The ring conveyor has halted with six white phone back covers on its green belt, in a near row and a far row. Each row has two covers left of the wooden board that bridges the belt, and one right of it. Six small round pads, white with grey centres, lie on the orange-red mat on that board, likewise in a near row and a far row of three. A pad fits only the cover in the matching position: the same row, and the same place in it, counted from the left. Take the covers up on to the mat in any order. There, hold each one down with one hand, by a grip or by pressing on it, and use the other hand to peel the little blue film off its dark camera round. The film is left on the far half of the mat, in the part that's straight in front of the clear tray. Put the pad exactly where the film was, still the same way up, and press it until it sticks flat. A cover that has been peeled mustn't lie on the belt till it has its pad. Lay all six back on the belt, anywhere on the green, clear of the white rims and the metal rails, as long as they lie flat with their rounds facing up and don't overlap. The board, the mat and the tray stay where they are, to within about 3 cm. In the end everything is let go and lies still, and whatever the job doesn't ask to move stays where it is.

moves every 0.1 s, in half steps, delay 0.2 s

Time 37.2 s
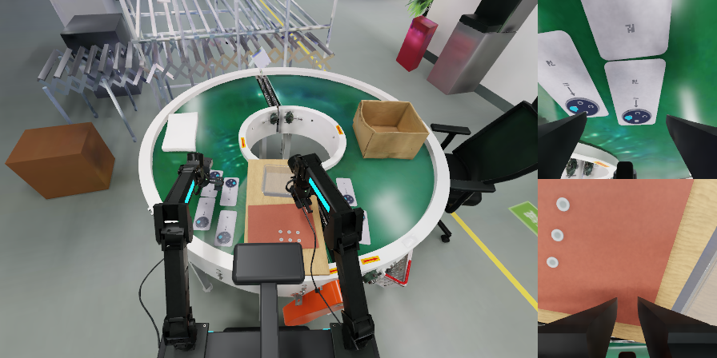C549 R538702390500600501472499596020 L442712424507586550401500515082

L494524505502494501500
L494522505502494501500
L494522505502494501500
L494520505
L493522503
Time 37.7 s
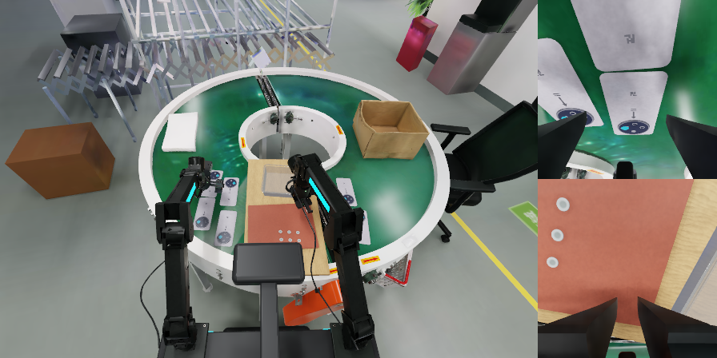C549 R538702390500600501472499596020 L442718424506586551401500511082

L493518503500494500500
L495512504
L495508504
L494506501
L494506501
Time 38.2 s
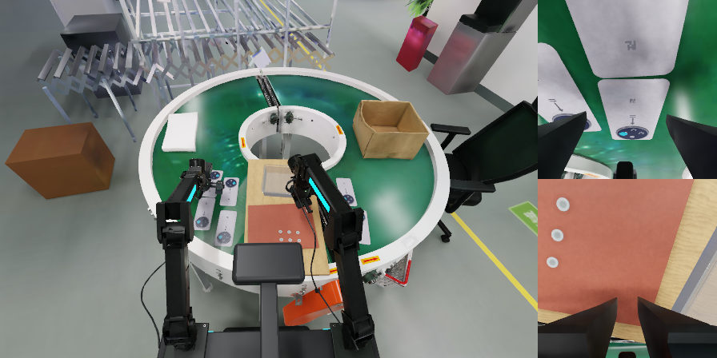C549 R538702390500600501472499596020 L442721425506586551400501510082

L494506501
L496504502
L497504500
hold
hold
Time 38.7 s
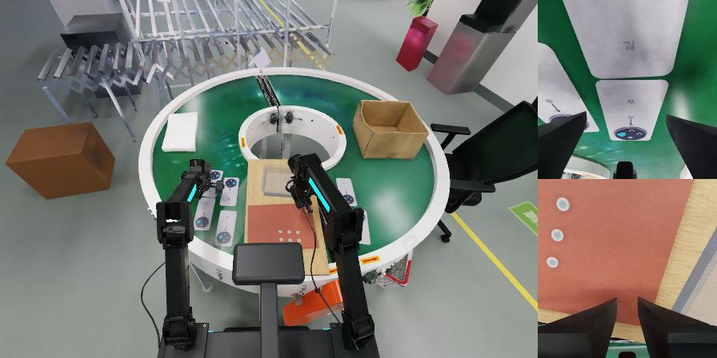C549 R538702390500600501472499596020 L441721425505586551400500508082

hold
L498508499
L498514499
L497516500
L497514500
L497512500
L497514500499498502500
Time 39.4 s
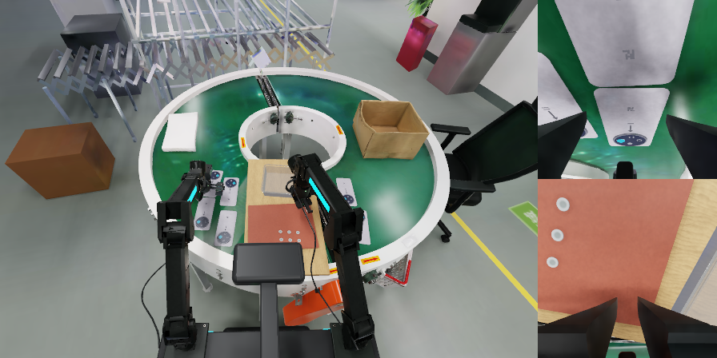C549 R538702390500600501472499596020 L441724425504586551400500508082

L497508500
hold
hold
hold
hold
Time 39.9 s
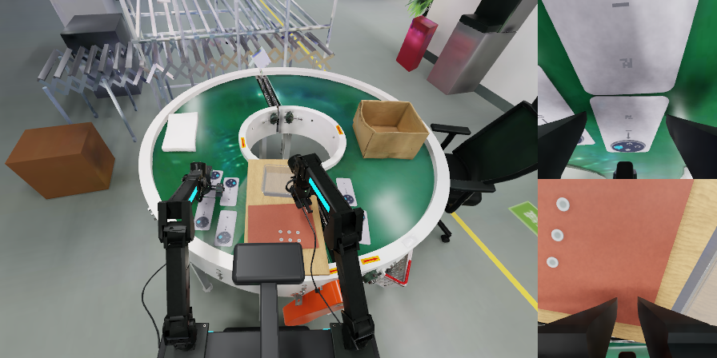C549 R538702390500600501472499596020 L440726425503586551400500507082

L500502500
L500504500
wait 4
L500504500
L500504500
hold
hold
hold
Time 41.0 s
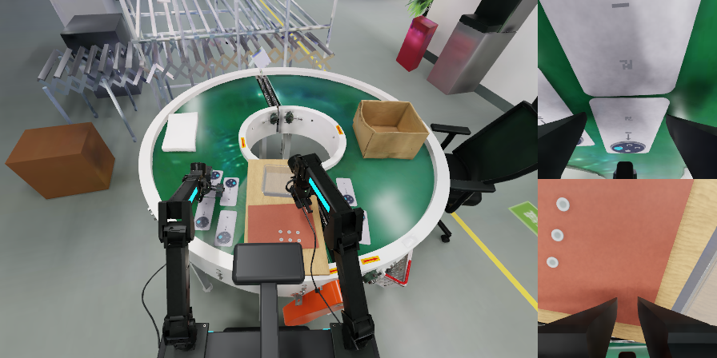C549 R538702390500600501472499596020 L440727425503586551400500507082

hold
L501504498
L501506498
L501506498
L501506498
L500506497
L500506497
